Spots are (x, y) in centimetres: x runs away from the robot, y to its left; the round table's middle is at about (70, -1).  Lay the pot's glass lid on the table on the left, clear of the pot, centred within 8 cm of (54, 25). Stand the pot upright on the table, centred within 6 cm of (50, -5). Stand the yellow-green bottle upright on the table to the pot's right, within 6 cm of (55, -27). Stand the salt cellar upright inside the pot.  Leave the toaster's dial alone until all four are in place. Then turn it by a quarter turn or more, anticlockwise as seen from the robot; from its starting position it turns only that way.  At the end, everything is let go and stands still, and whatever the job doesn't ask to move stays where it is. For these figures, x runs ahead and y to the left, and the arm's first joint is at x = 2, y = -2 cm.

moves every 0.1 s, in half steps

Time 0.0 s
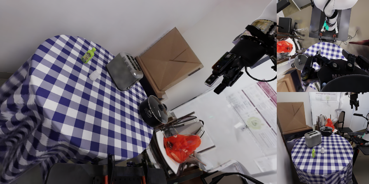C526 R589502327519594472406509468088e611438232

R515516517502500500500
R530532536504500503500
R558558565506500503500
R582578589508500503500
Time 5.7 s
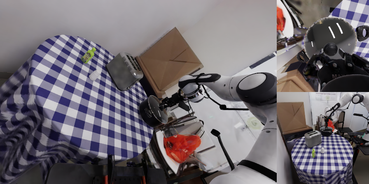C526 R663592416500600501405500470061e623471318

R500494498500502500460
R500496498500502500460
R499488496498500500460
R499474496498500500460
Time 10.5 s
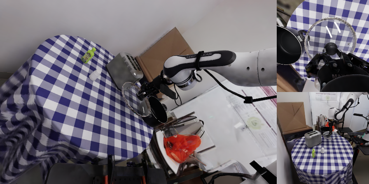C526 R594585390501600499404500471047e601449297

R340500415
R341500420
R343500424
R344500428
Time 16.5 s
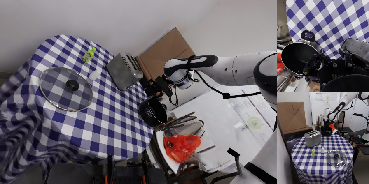C526 R619589414502600502412501548066e605462313

R639508626497520504500
R615510611497516504500
R592512599498512502500
R552518572498506502500
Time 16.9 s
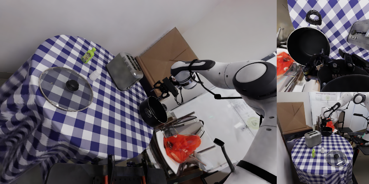C526 R637588427502600501418501557066e612471320

R521520552
R500520535
R494516525
R495514519
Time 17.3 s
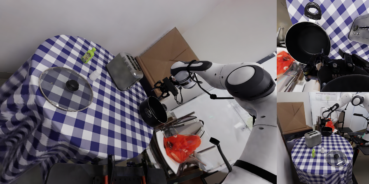C526 R639589430502600501418501558066e613475322

R495512515
R497510516
R500506514
R502500511
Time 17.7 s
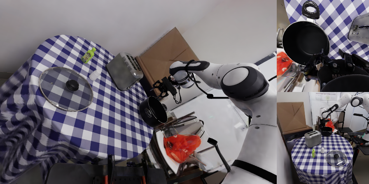C526 R638591432501600500418501558066e613477324

R503496505
R502496500
R502496498
R501498496
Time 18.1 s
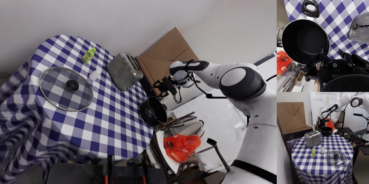C526 R639590433501600501418501557066e612478324

R499498496
R499498496
R499498496
R499498496
R499498496
R499498496
R499498496
R512506512500522502500
R525514529500544502500
R531546534500546500500
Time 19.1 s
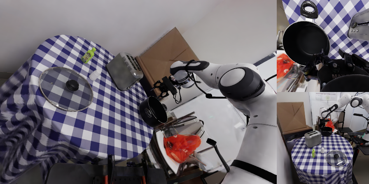C526 R640590433500600500423500564066e613479325

R530578540500538498500
R519602534500526498500
R513610529500516498500
R511582528503512496489
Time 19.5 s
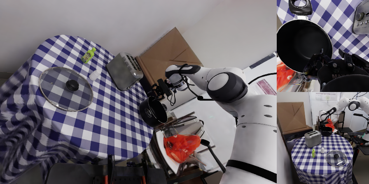C526 R642602434500600498430502572065e613487329

R509550528505508497489
R509522528506508499484
R508506526506508499493
R508502524506508499487
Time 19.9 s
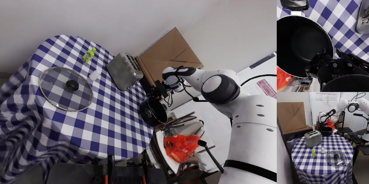C526 R642606435500600498431502572047e614492330

R508504522504508499493
R507506517504506499487
R504508513502504498492
R501508506502502500487
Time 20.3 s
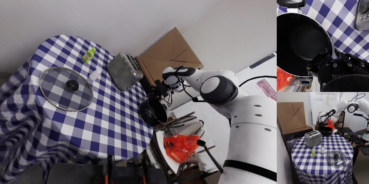C526 R643606437501600500433501575033e614493330

R499504504500500500493
R500498500500500500468
R500494500500498500474
R500494498500498500476
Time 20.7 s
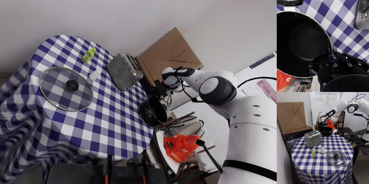C526 R643607438500600500434500575010e615494331

R501496496500498500485
R499496496500498500495
R499496496
R499480496
R499464496
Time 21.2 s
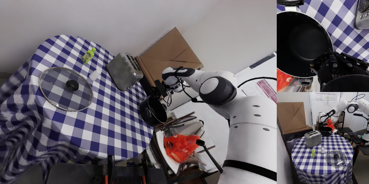C526 R643606438500600500434500575004e615494331

R499444496
R499426494
R500416490
R498412486
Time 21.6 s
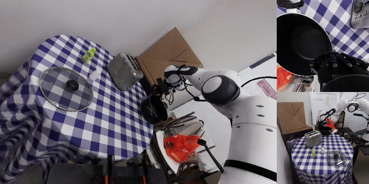C526 R643601440500600503434498575004e615491330

R499426480494498499497
R502442476494498499497
R502458474492498497497
R502470474492498497497
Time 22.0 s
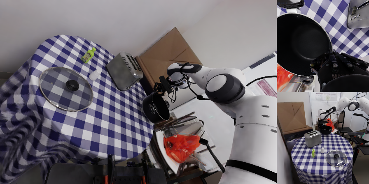C526 R643596440500600503434498575004e615489329

R502472476492498497497
R502472478494498497497
R501470482
R502476486
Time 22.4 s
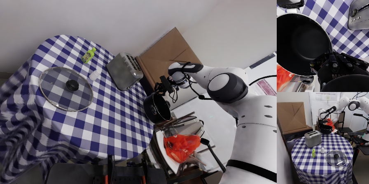C526 R643594438500600501433500574004e614487328

R502484490
R503496494
R502504498
R502508502
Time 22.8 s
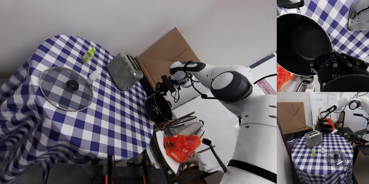C526 R643592437501600500433501574004e614484327

R503508505
R503504509
R503504509
R503504509
R503504509
R503504509
R503504509
R481504495
R459504479
